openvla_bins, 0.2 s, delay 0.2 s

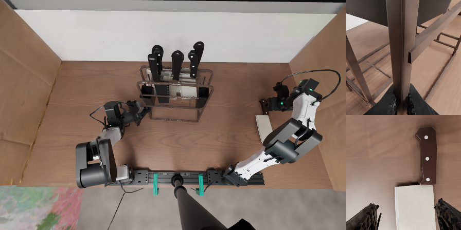R 527 -51 848, 0 5 100, 100 2 0, 50. L -128 -31 826, 81 -38 45, 54 78 -31, 11. Camera 895, 1 -38 -93

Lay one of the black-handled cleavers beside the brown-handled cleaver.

104 127 102 151 128 128 143 128 128 128 128 128 128 0
